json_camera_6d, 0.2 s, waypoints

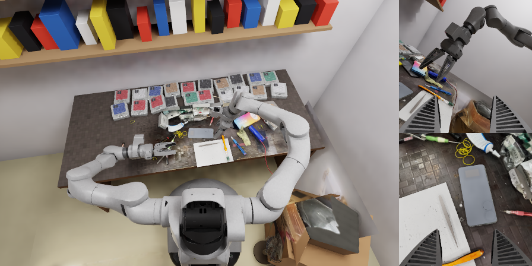R 103 -12 1381, -30 45 84, 21 -83 52, 83. L -145 82 1237, 99 -10 6, 10 41 -91, 86. Camera 1274, -2 -53 -85
{"right": {"position": [0.103, -0.012, 1.381], "rotation": [-0.932, -0.328, -0.157, 0.205, -0.832, 0.516], "gripper": 0.083}, "left": {"position": [-0.145, 0.082, 1.237], "rotation": [-0.060, -0.906, -0.419, 0.098, 0.412, -0.906], "gripper": 0.086}}

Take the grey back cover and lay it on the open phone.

{"right": {"position": [0.112, -0.014, 1.373], "rotation": [-0.921, -0.354, -0.161, 0.230, -0.830, 0.509], "gripper": 0.084}, "left": {"position": [-0.145, 0.082, 1.237], "rotation": [-0.061, -0.906, -0.419, 0.097, 0.412, -0.906], "gripper": 0.088}}
